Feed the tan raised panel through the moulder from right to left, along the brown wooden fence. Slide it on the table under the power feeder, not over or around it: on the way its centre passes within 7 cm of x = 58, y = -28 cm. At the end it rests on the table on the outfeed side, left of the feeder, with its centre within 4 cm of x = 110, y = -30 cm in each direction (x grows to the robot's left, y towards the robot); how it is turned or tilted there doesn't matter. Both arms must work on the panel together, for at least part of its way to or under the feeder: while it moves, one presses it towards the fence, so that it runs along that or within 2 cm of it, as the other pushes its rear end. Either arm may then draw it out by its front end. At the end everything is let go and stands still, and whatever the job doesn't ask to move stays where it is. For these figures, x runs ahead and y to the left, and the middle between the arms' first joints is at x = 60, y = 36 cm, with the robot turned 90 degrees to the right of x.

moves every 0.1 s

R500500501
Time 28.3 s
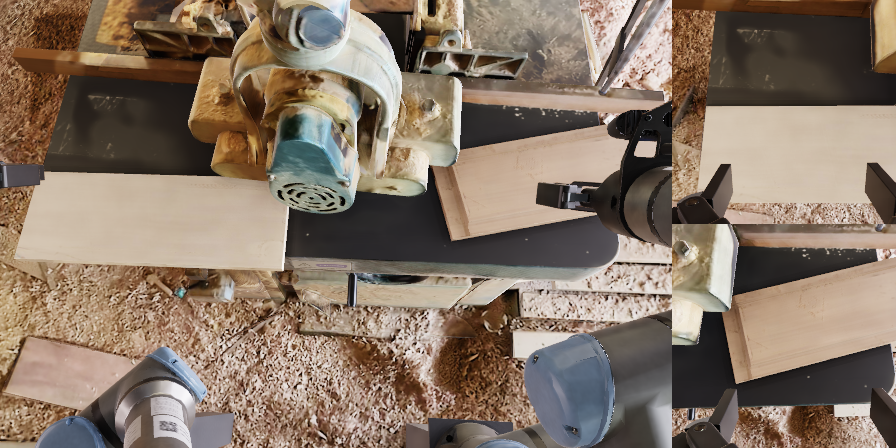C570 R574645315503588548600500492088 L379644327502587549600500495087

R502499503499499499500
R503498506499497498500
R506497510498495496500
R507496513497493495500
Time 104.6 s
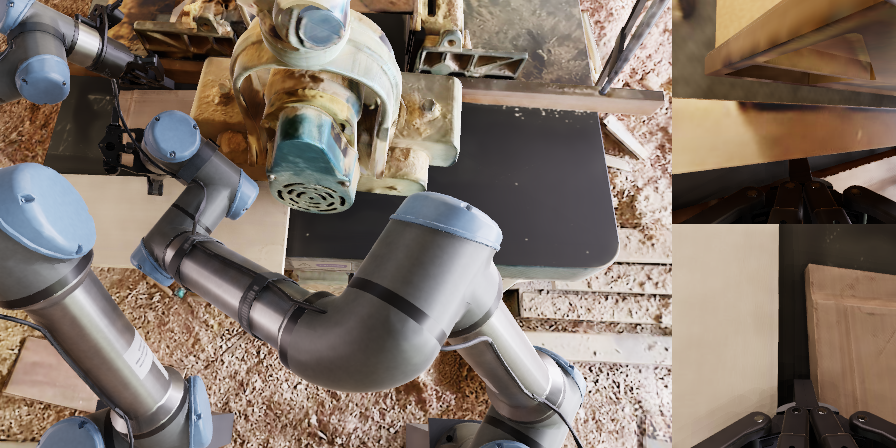C570 R396714363453584526505473596000 L401713413556582514583444495000

R489499501500499503500 L489503500
R489499502500500503500 L489503501
R489499501500500503500 L489503500
R489499501500500503500 L489503500
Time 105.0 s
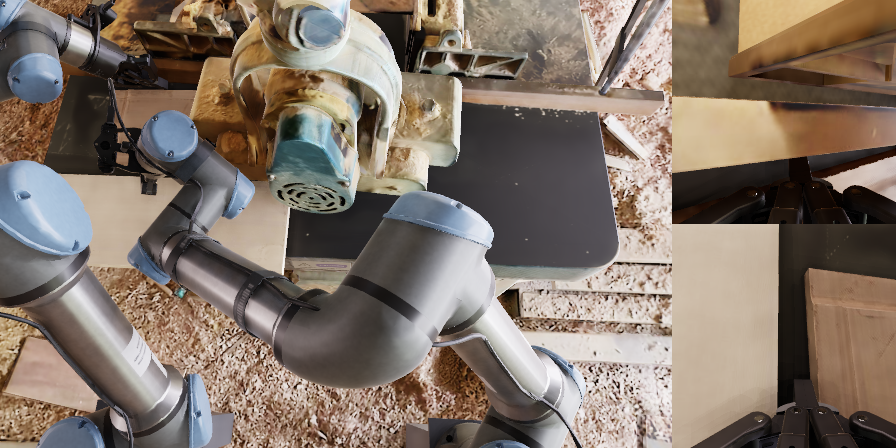C570 R391714363450583525506474596000 L397713414556582514583444495000

R489500501500499503500 L489503500
R489499502500499503500 L490503501499501501500
R489499502500499503500 L490503501
R489499502500499503500 L489502500
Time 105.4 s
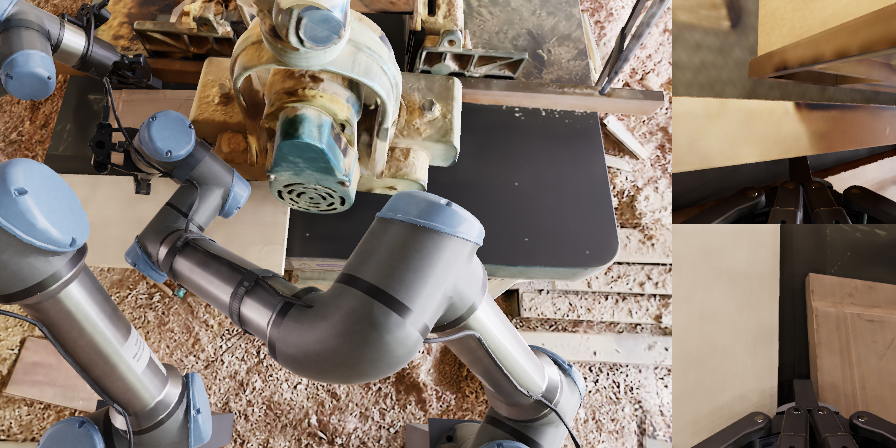C570 R387714363446581524505474597000 L393713414555582513583445494000

R488499501500500504500 L488502500
R487500501501500504500 L487502500
R487500502501500504500 L487503501
R486500502500499504500 L486503501
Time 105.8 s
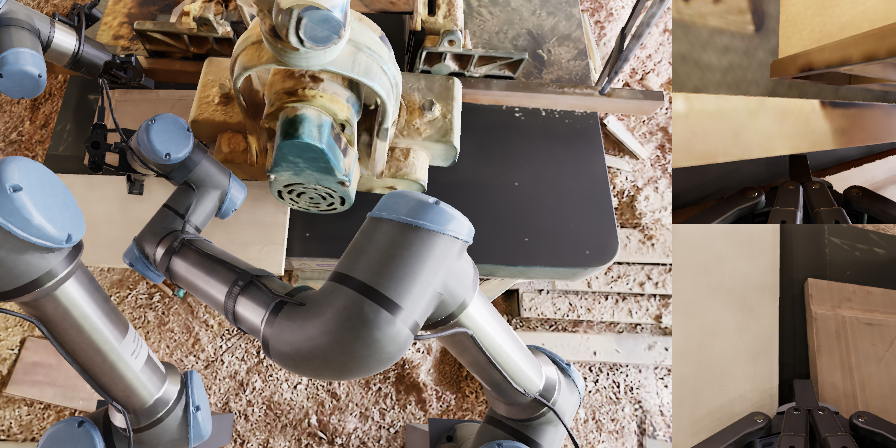C570 R383714363443578524506474596000 L389713414555582513583445494000

R486499502500499504500 L486503501
R485499501500499504500 L485503500
R485499502500499503500 L484503501498500500500
R484499502500499503500 L483503501
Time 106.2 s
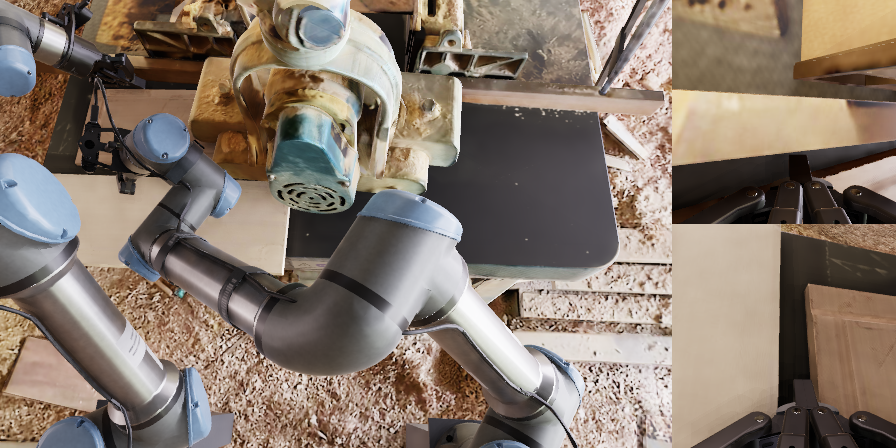C570 R378714364439576523505475597000 L384713415555582513583445495000

R484500502500499503500 L483503501
R485500501500500503500 L484503500
R486500501500500503500 L486503500
R490500501 L490503500
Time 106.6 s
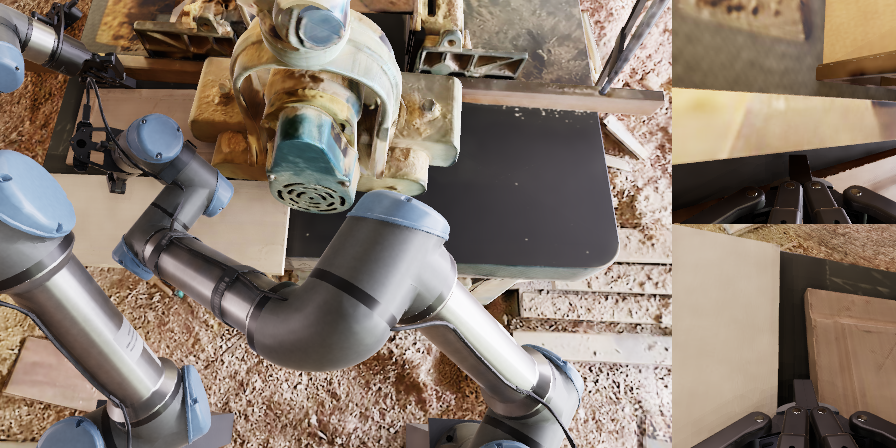C570 R373713364436574523506475597000 L379713415555582512583445495000

R490500501500499502500 L490502500
R491500501 L490502500
R490500501500500502500 L489503500
R494500501 L493503500
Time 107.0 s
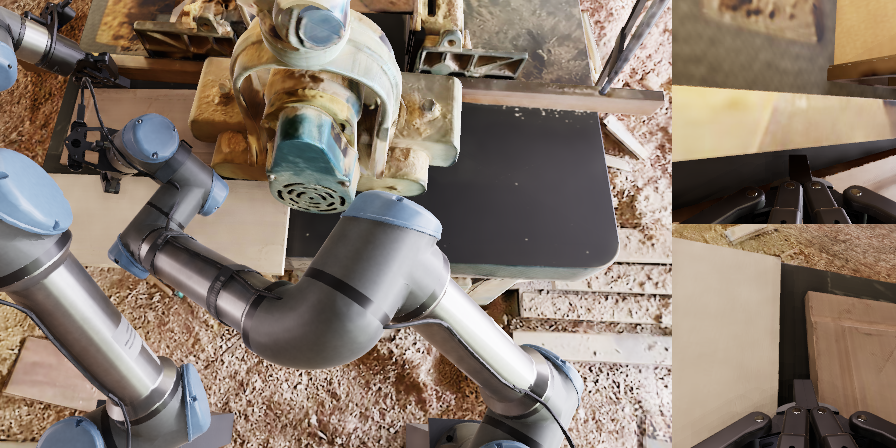C570 R369713364435573522505475597000 L376713415555582512583445495000

R494500501 L493503500
R494500501500500501500 L493503500
R493501501 L492503500
R494501501500499502500 L493503500
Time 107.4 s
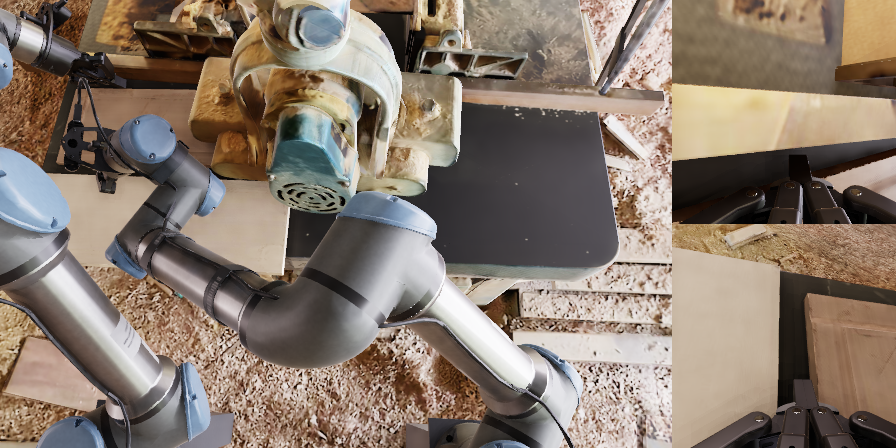C570 R367713364434571522506476597000 L373713415555582512583445495000

R495501501 L494503500
R495500501 L494503500
R496500501 L494502500
R496500501 L494502500
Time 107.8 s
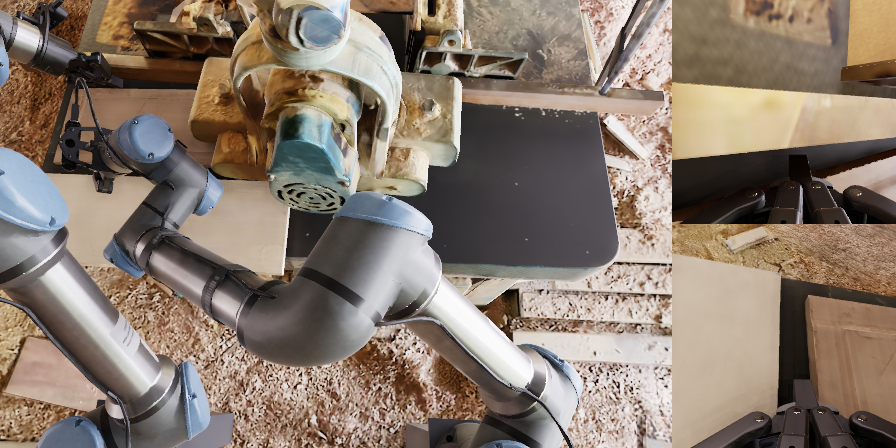C570 R365713364433571521505476597000 L372713415555582512583445495000

R496501501500500501500 L495503500
R496501501 L496503500
R497501501 L496503500
R498500501 L496503500
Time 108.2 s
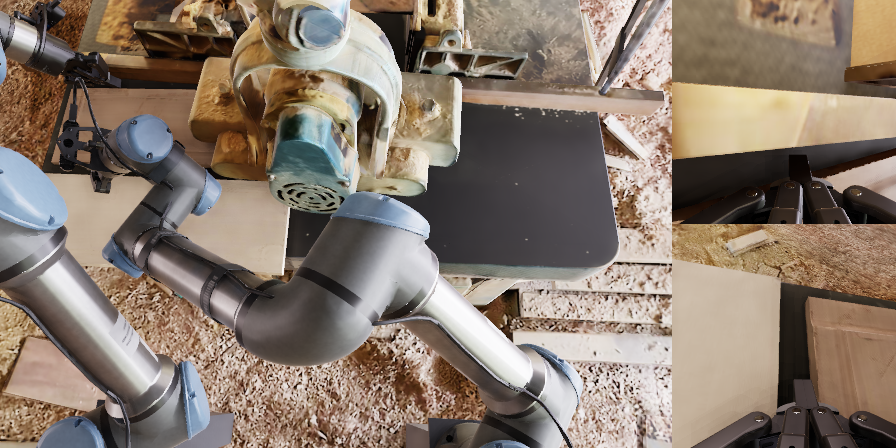C570 R364713364432570521505476597000 L370713415555582512583445495000

R498501501 L496503500
R497501500500500501500 L496503500
R498501500 L497503500
R498501500 L497503499
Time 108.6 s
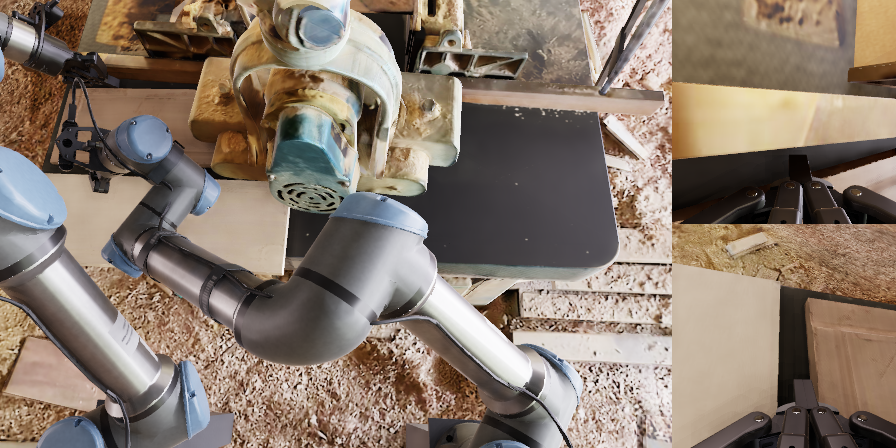C570 R363713364431569521505476597000 L370713415555582512583445495000

R498501500 L497502500
R497501501 L496502500
R497501501 L496502500
R497501500 L496503500
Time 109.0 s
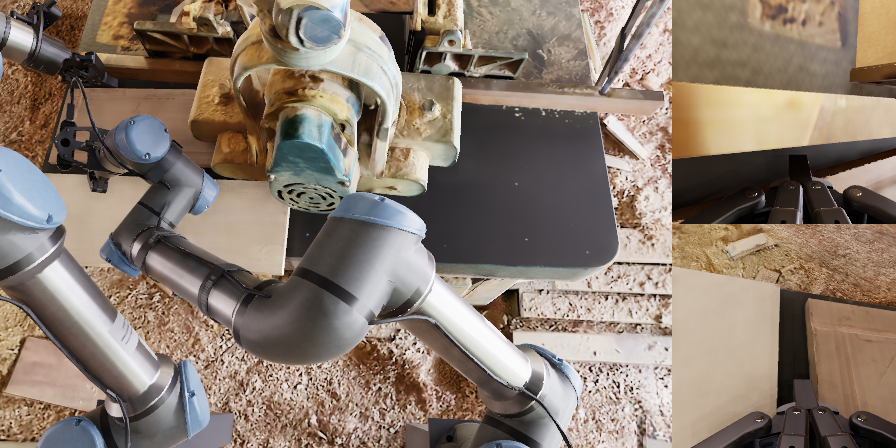C570 R362713365431569521505476597000 L369713415555582512583445495000

R498501500500500501500 L496503499
L497503500
L498503500
L499502500
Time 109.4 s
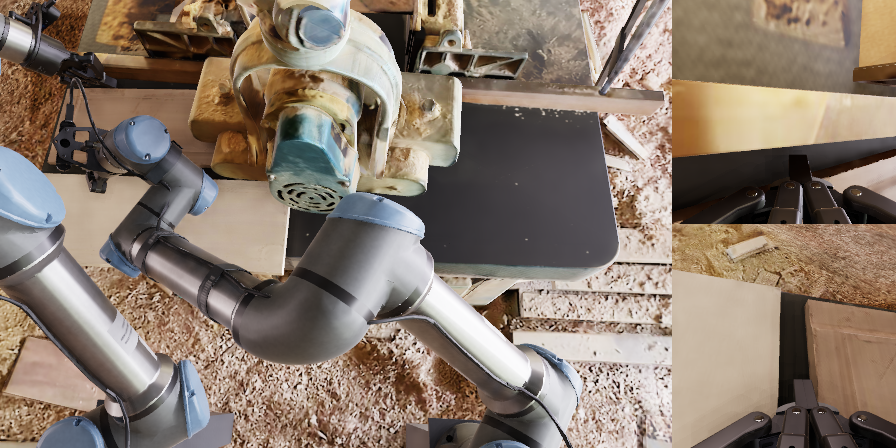C570 R361713364430569521505476597000 L368713415555582512583445495000

L499502500
L499502500
L499502500
L499502500
L499502500
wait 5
R500501499 L500501502
R500500496 L500501504
R504500496500501499500 L504500504
R508498496 L508500502
R512495497500501498500 L513500500
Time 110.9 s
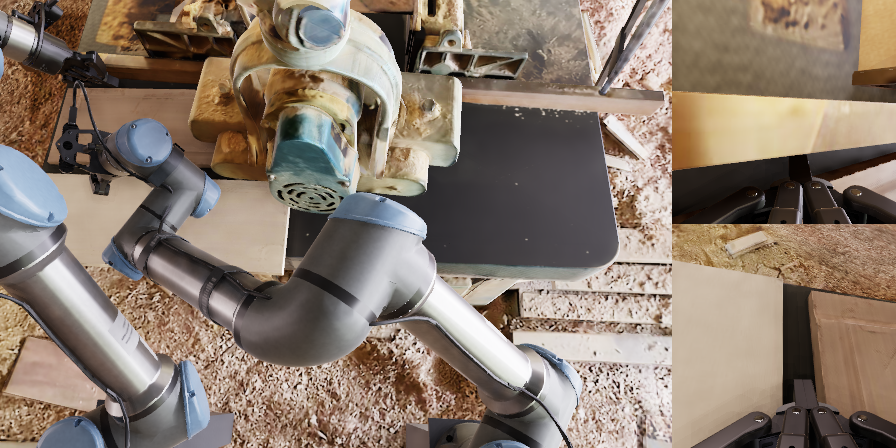C570 R364714364432570522506476597000 L369714416555583512583445496000

R514496498500500497500 L516499499
R516496498500500497500 L518498500
R516497498500500497500 L517499500
R514496497 L515499500
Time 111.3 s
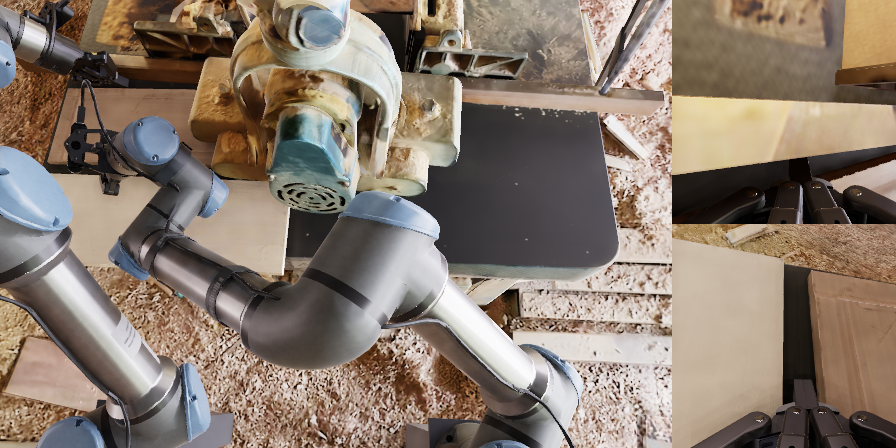C570 R369714363435572522505476597000 L375714416555583512583445496000

R514496498501501497500 L515499499
R515497498 L516498499
R516496498501501497500 L517498500
R516497497500501497500 L517498500
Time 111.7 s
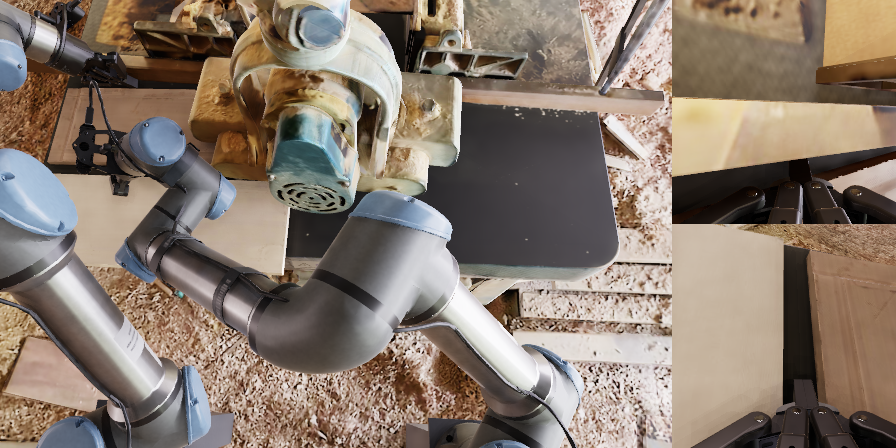C570 R375714363437575523506475597000 L380714415555583512583445496000

R514496498500501497500 L515499500
R514497498500500497500 L515499499
R514497498500500497500 L516499500
R516497498500501496500 L518498499
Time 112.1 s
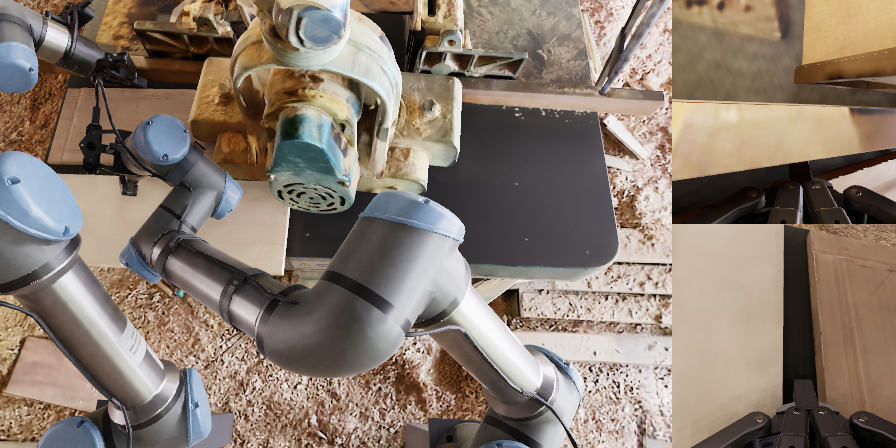C570 R380714363441577523505475597000 L386714415555583512583445496000

R516497498500501496500 L518498500
R514496498501501497500 L515498499
R515497498501501497500 L515499500501500500500
R515497498501501496500 L515499499
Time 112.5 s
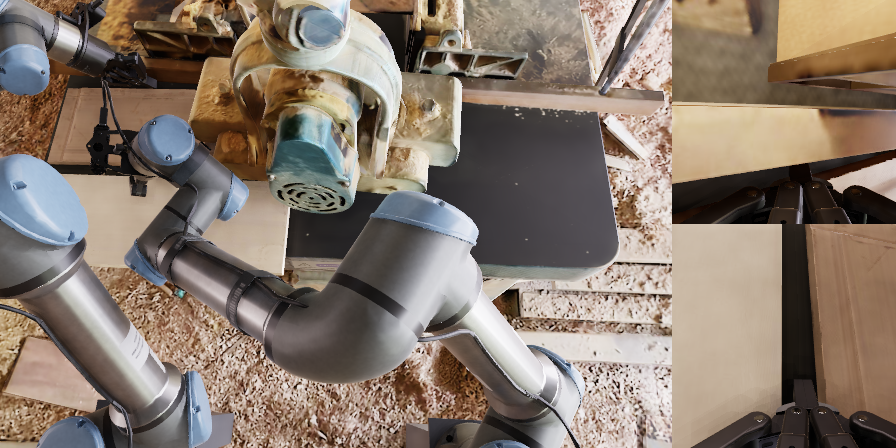C570 R386714362445580525506474596000 L391714415555583512583445495000

R516497497500501496500 L517499500
R516497498500501496500 L517499499
R515497498500501496500 L516499500
R515497498500501496500 L515498499
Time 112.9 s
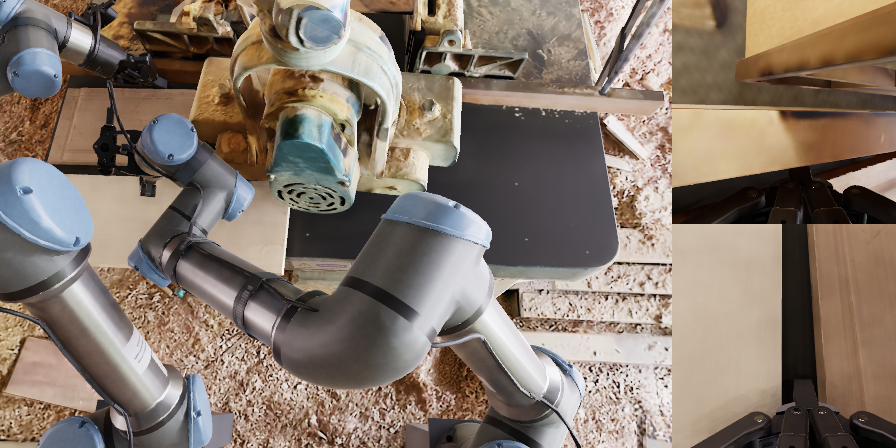C570 R392714362450583526506474596000 L397714414555583512583445495000

R515497497500501496500 L515498500501499500500
R516497497500501496500 L517498499
R515497498501501496500 L517499499
R515497498501501497500 L515499499
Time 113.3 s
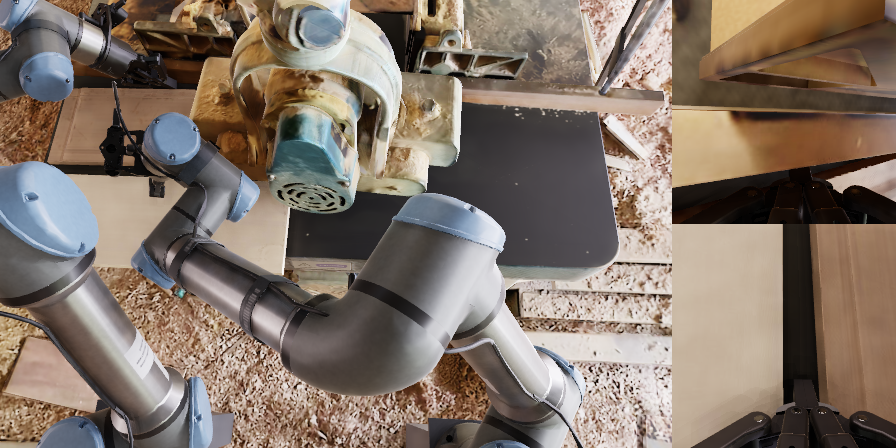C570 R398714362455585527506473596000 L402714414555583513583445496000

R510497499 L510499500
R508497498500500498500 L509499500
R508498498 L509498500
R510498498500500497500 L511499500
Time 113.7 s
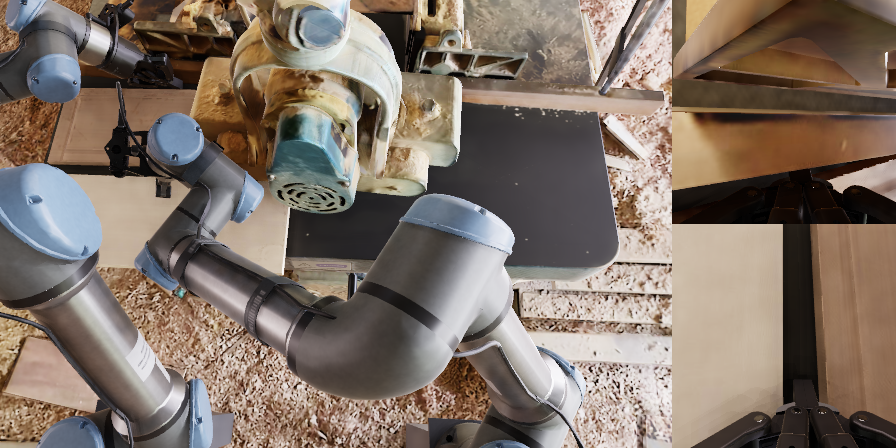C570 R401714361457586527506473596000 L405714414555583513583445496000

R510497498 L510498500
R508496499500501498500 L509499500
R507496499 L508498500
R507498499500501498500 L508499500
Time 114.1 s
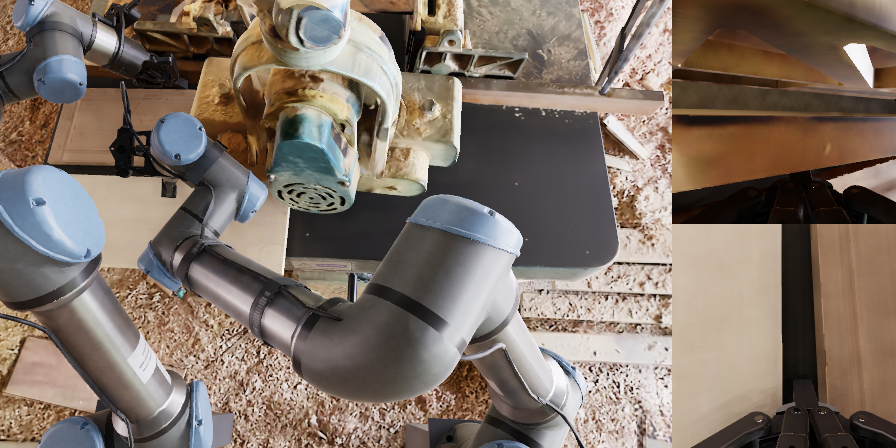C570 R404714361460587527506473596000 L408714414555583513583445496000

R506498498 L507499500
R505497498 L507499500
R504497498501500499500 L506499500
R504497499 L506498500
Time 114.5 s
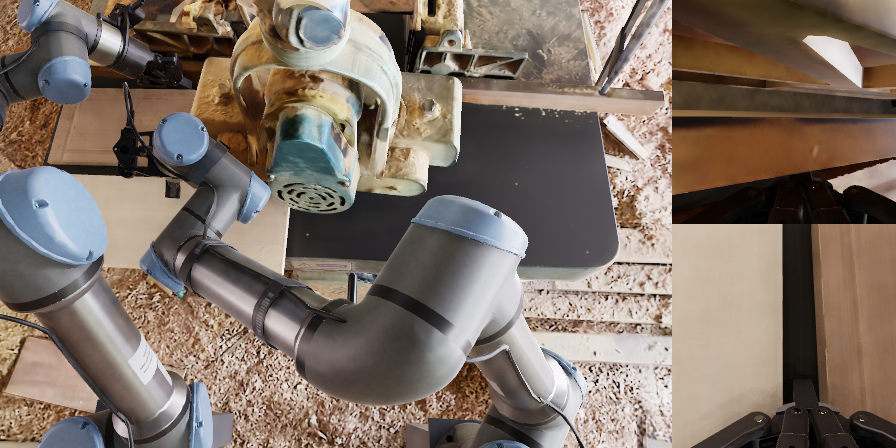C570 R406714361462588528506472596000 L410714414555583513583445496000

R504497499 L505499500
R503498498 L504499500
R503497498500500499500 L504499500
R502497499 L504499500
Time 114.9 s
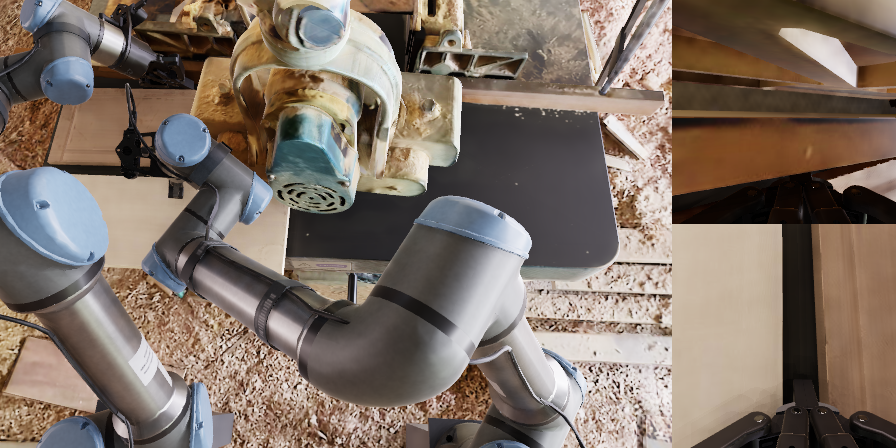C570 R408715361463588528506472596000 L411714414555583513583445496000

R502497499 L504499500501500499500
R501496499 L503499500
R501497498 L503499500
R502497498 L503499500
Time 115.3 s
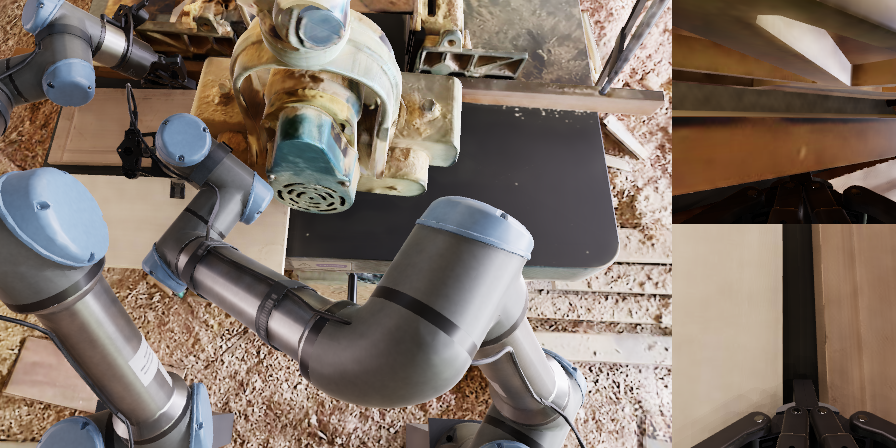C570 R409715361463589528506472596000 L412714414556582513583444495000

R501497499 L503499500
R500497500 L502499499
R499498501 L501499499
R499498501 L501500498
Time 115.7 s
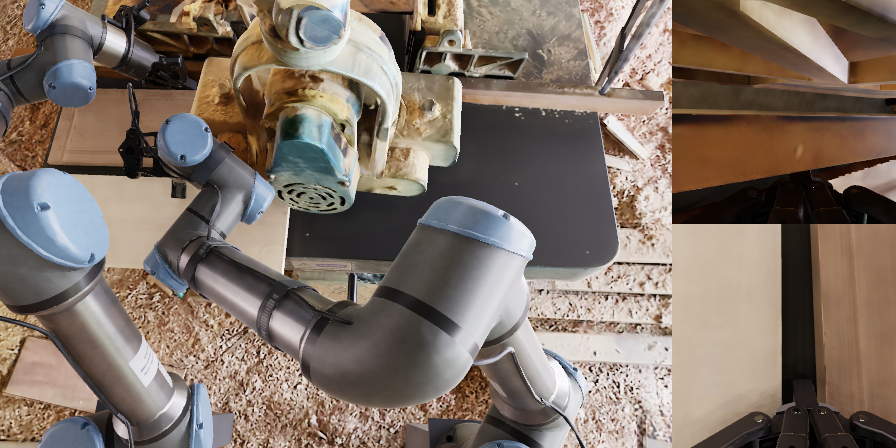C570 R409715361463589528506472596000 L413714413556582514583444495000

R499498502 L501500498
R499499502 L500499498
R498499501 L500499498
hold
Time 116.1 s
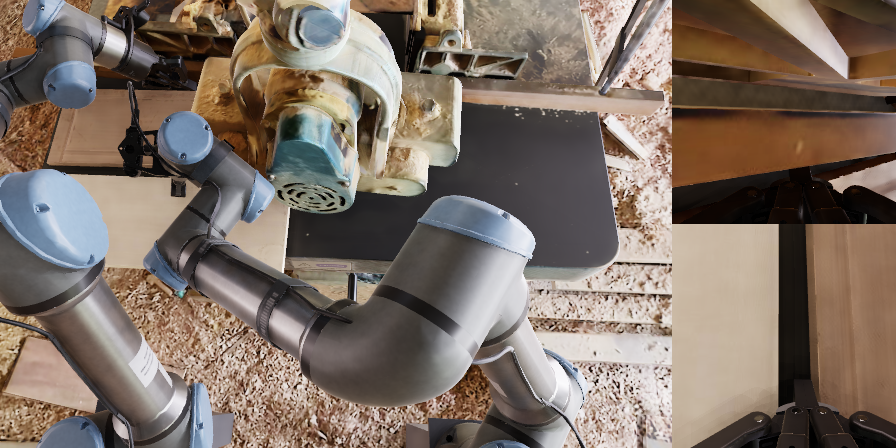C570 R409714362463589528506472596000 L413714413556582514583445495000

hold
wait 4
R498499501 L499500499
R496499501 L498500500
R494499501 L495500500
